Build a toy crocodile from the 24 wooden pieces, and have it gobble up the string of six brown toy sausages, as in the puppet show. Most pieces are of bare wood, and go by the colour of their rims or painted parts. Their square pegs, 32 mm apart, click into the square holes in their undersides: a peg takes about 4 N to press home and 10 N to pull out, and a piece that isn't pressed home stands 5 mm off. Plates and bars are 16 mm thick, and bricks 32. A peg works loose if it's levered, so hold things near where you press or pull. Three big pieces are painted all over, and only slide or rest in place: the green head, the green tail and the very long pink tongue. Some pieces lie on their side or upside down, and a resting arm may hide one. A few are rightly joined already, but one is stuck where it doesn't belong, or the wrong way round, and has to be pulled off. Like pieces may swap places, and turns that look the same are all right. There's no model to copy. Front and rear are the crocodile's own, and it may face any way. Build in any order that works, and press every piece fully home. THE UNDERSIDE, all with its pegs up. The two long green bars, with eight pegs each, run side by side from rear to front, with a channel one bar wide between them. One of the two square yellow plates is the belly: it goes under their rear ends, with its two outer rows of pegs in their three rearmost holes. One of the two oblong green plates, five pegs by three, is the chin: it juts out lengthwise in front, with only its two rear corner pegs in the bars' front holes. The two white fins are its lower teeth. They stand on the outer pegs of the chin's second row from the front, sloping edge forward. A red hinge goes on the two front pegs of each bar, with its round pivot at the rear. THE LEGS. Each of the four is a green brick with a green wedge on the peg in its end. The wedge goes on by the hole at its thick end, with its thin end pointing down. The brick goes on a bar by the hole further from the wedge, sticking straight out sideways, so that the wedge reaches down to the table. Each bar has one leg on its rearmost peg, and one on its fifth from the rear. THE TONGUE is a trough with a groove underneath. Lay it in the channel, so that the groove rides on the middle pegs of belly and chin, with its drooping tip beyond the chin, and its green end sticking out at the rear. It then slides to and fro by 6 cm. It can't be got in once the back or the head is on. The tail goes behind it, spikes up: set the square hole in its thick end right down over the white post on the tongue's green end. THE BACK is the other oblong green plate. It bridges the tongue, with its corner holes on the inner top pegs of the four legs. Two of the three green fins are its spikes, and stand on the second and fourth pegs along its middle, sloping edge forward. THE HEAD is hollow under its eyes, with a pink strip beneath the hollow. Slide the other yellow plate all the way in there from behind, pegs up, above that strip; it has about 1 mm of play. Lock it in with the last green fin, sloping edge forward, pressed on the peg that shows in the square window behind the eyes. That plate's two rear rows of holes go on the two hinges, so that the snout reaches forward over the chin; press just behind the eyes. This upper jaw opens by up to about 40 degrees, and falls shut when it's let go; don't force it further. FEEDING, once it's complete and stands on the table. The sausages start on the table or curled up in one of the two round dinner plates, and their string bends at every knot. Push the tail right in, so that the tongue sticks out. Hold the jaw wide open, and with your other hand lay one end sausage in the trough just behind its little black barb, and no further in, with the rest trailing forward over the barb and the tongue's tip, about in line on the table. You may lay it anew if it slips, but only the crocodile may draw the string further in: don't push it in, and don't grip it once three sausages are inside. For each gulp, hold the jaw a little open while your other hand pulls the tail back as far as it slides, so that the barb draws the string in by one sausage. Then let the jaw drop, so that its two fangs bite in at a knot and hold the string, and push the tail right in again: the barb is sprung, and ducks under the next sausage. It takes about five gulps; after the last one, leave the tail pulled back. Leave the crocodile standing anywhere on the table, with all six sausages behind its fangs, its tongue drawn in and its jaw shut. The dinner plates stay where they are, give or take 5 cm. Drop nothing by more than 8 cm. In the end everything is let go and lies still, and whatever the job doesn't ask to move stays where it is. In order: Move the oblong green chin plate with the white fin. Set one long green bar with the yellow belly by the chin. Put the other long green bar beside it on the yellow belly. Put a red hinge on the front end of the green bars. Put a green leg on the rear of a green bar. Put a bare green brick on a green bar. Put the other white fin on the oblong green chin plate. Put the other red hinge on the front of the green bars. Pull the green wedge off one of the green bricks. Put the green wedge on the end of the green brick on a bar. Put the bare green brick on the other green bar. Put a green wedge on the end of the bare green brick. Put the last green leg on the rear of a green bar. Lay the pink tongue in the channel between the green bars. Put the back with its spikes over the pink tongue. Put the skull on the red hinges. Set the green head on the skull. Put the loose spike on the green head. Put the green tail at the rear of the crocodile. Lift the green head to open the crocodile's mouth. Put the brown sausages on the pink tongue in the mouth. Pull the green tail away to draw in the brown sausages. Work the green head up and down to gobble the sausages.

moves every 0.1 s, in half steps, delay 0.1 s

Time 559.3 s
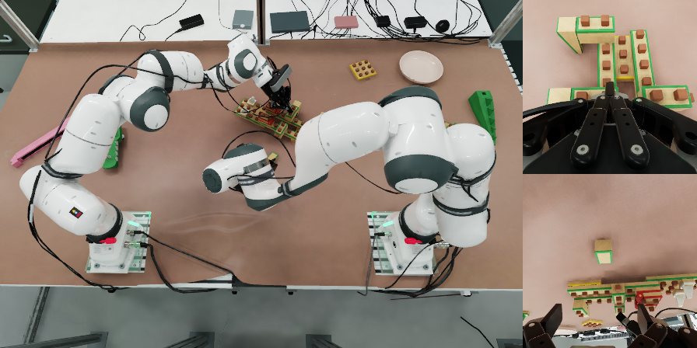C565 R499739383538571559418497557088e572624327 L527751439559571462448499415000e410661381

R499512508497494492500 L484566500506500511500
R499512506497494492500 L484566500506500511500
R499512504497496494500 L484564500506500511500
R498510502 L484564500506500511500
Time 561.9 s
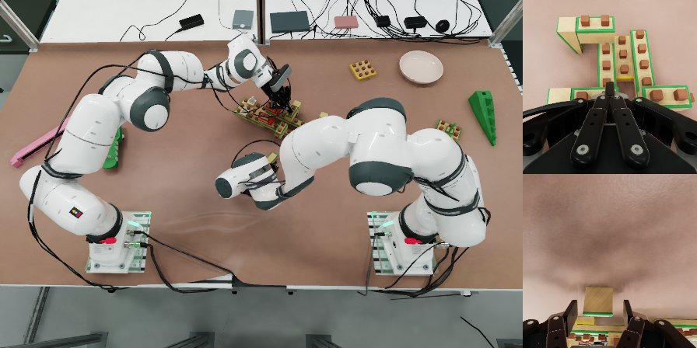C565 R504769392540569560416503554058e560637331 L527751439559571462448499415000e410661381

R501510494499502508500 L484566500506500511500
R501510494499502508500 L484566500506500511500
R501510494499502506500 L484564500506500511500
R503508495501502506460 L484564500506500511500
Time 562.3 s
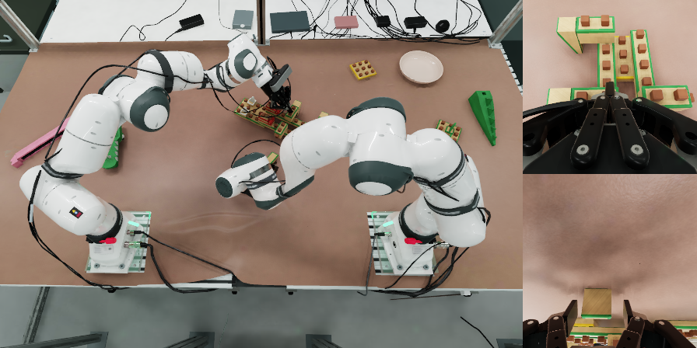C565 R504769391539570559416501554058e560638331 L527751439559571462448499415000e410661381

R506504497501502504460 L484566500506500511500
R504502497500500502460 L484566500506500511500
R504498497498500500460 L484566500506500511500
R502498498498500500468 L484566500506500511500
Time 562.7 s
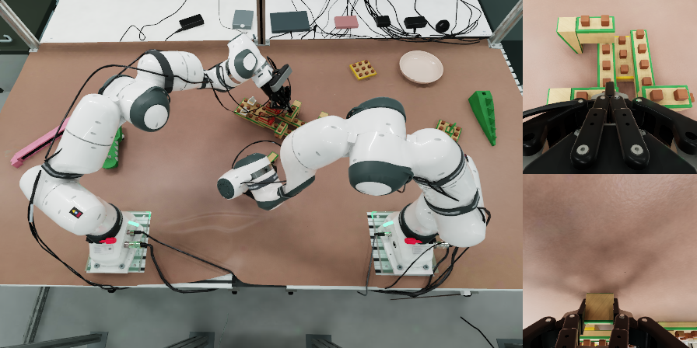C565 R504770391539570560416500555032e560638332 L527751439559571462448499415000e410661381

R502498498498500500468 L484566500506500511500
R502498498498500500468 L484566500506500511500
R502498498 L484564500506500511500
R502498498 L484566500506500511500
L484566500506500511500
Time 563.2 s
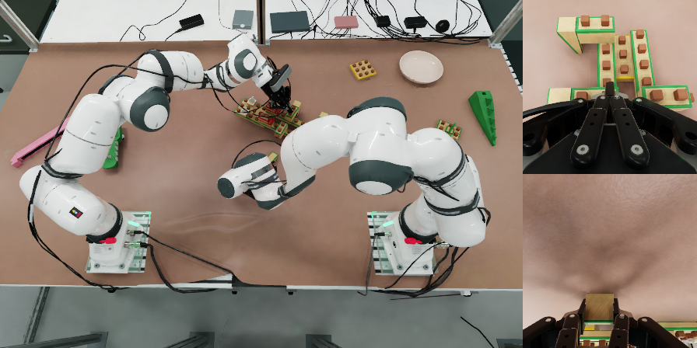C565 R504770391538571559416500555032e560637332 L527751439559571462448499415000e410661381

L484566500506500511500
R502484498 L484566500506500511500
R500470498 L484566500506500511500
R500428500 L484566500506500511500
